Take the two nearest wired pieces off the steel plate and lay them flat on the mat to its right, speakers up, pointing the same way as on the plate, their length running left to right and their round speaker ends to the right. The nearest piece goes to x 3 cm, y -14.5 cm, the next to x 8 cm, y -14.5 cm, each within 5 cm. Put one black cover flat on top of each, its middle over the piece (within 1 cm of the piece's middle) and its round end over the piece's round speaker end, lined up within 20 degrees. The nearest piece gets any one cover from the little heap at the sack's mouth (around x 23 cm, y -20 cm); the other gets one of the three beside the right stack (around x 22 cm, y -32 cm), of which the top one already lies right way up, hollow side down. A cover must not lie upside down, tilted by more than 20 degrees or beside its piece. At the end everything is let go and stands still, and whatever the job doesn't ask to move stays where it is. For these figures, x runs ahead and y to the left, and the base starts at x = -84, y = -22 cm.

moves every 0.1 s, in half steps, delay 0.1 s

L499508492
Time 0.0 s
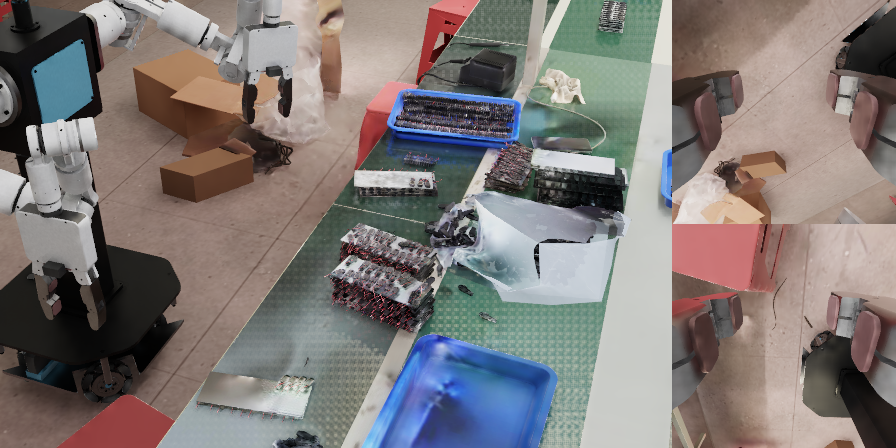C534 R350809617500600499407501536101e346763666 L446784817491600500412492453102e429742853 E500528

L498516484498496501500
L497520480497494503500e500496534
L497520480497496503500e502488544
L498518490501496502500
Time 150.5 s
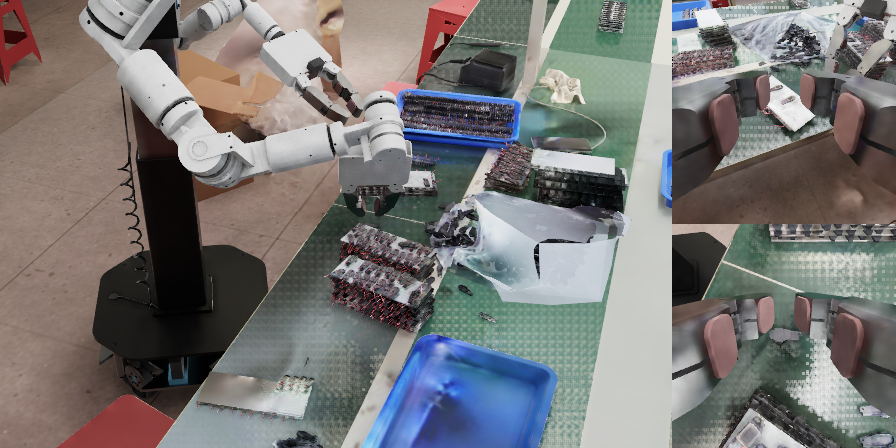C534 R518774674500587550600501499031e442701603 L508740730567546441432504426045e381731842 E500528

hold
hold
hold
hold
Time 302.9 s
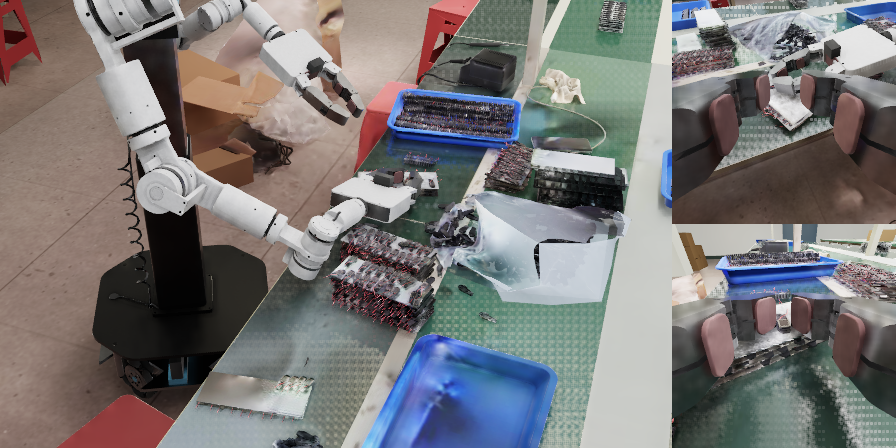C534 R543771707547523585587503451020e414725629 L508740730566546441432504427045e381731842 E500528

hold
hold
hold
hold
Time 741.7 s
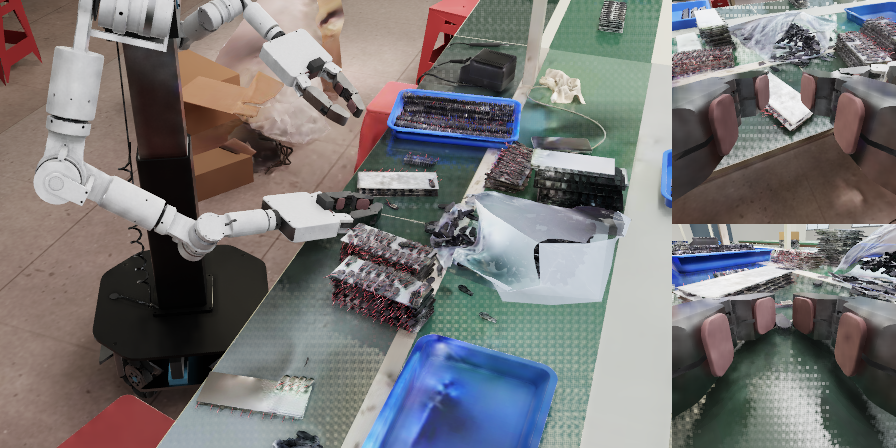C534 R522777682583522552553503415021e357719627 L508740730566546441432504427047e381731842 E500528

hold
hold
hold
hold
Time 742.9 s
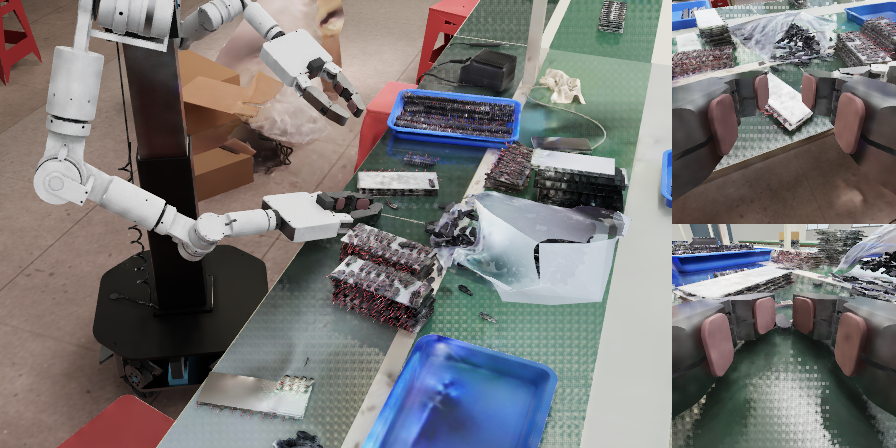C534 R522777682583522552553503415021e357719626 L508740730566546441432504427048e381731842 E500528

R502498500495500507500
R504496501488500517500
R503494504491500511500
R503496508
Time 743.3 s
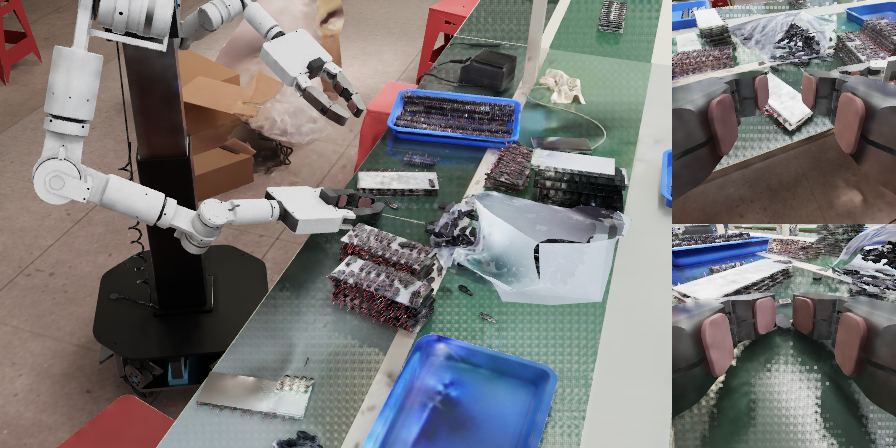C534 R523777682581530550552503414021e357717619 L508740730566546441432504427048e381731842 E500528

R503502508
R503500506
R503500506498500502500
R503500504
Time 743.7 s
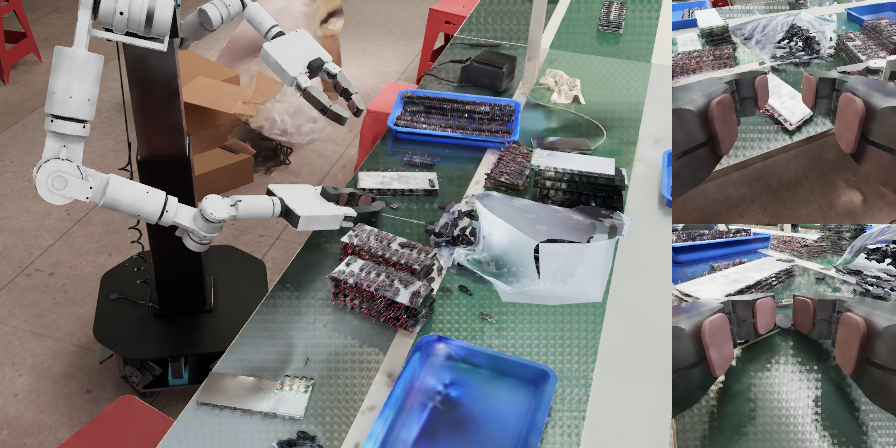C534 R523777684581532550552503415021e358716617 L508740730566546441432504426048e381731842 E500528

R503498504
R503500504
R503500504
R503500504
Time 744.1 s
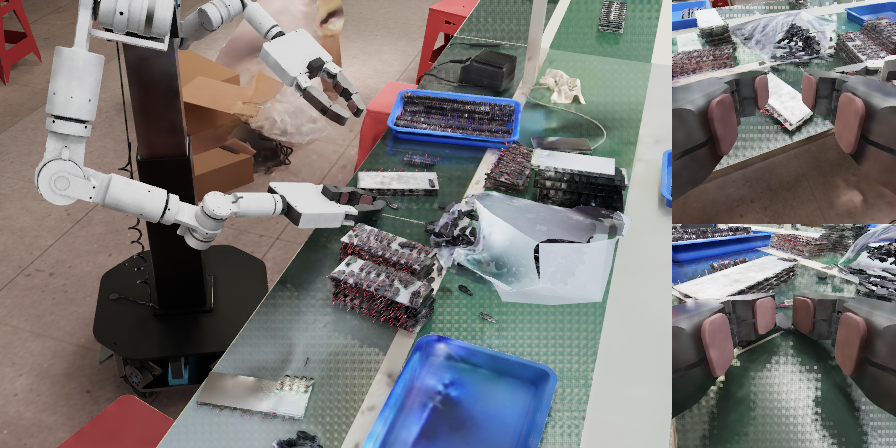C534 R523777685580532550552503415021e358716616 L508740730566546441432504426047e381731842 E500528

R504500502500500502500
R504500502
R503498504
R501500504
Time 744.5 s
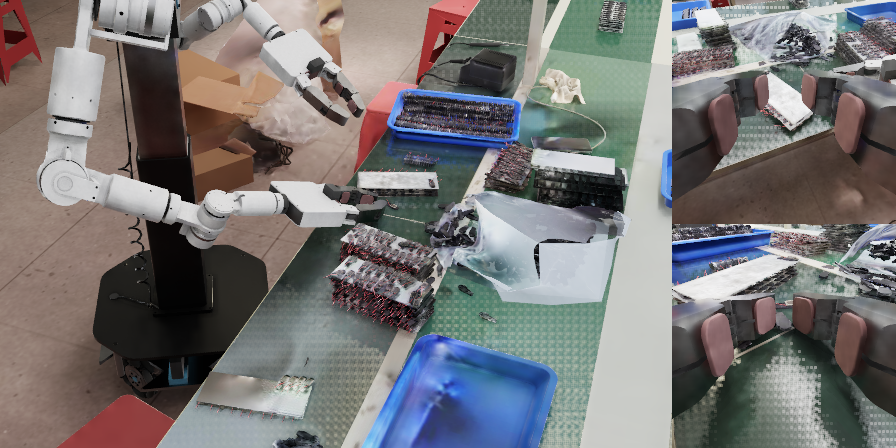C534 R524778686580533550552503415021e359716615 L508740730566546441432504426047e381731842 E500528

R501500504
R501500504498500502500
R502498502
hold
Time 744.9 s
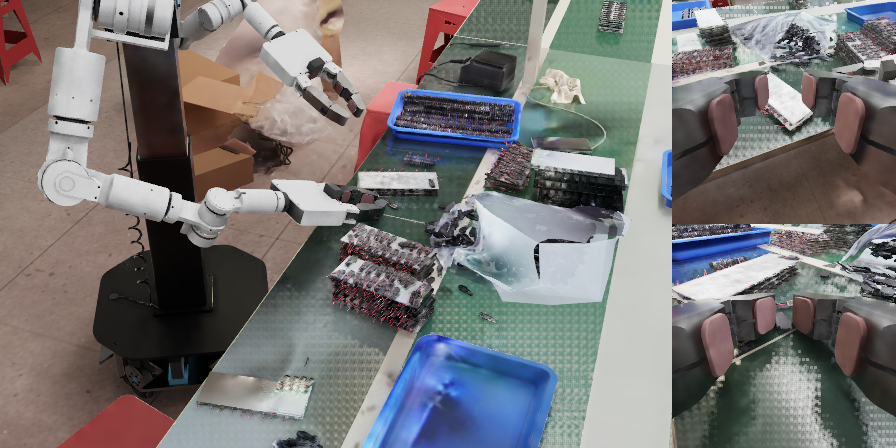C534 R524778687580534549552503414021e360716615 L508740730566546441432504426048e381731842 E500528

hold
hold
hold
hold
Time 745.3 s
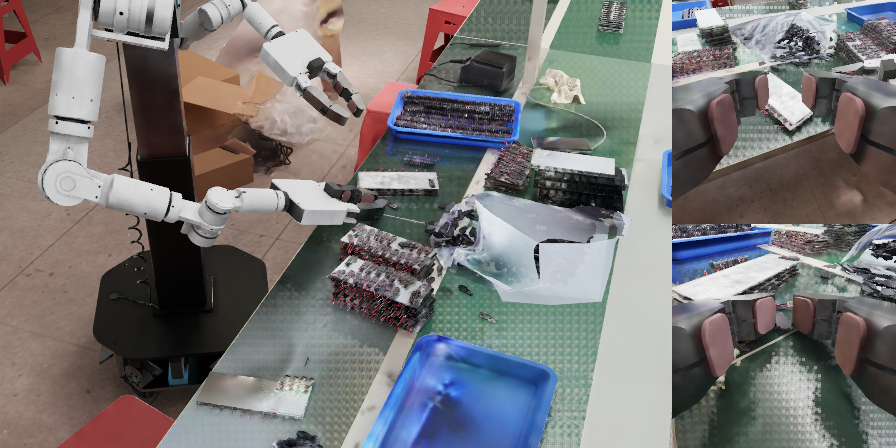C534 R524778687580534550552503415021e360716614 L508740730566546441432504426046e381731842 E500528

hold
hold
hold
hold
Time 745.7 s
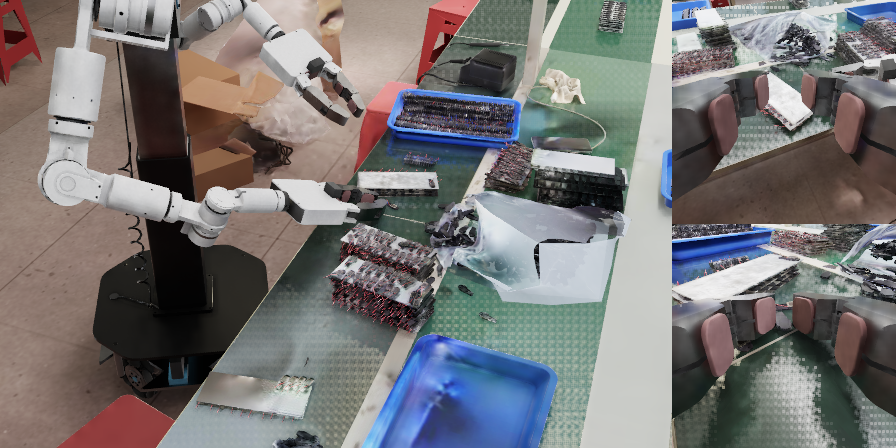C534 R524778687580534550552503415021e360716614 L508740730566546441432504426047e381731842 E500528

hold
hold
hold
hold
